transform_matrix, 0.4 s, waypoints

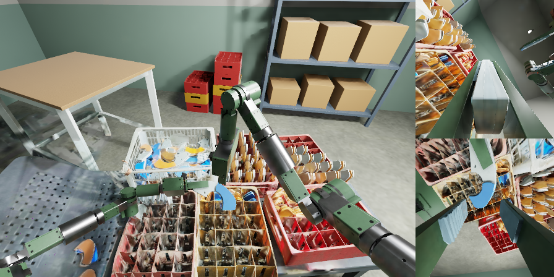R 585 -57 396, 2 0 -100, 95 -32 2, 48. L 620 12 303, 14 -99 -3, -48 -9 87, 12. Base. Camera 135 -1 908, 79 0 -62, 0 -100 -1
right matrix: 0.324 0.946 0.023 0.585 0.946 -0.324 -0.003 -0.057 0.005 0.022 -1.000 0.396; gripper: 0.048
left matrix: 0.866 -0.482 0.137 0.620 0.107 -0.089 -0.990 0.012 0.489 0.872 -0.025 0.303; gripper: 0.012
base: 0.000 0.000 0.000

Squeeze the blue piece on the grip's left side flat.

right matrix: 0.024 0.999 0.023 0.565 1.000 -0.025 0.004 -0.052 0.005 0.023 -1.000 0.401; gripper: 0.047
left matrix: 0.512 -0.854 0.093 0.595 -0.001 -0.109 -0.994 0.018 0.859 0.509 -0.057 0.303; gripper: 0.000
base: 0.000 0.000 0.001
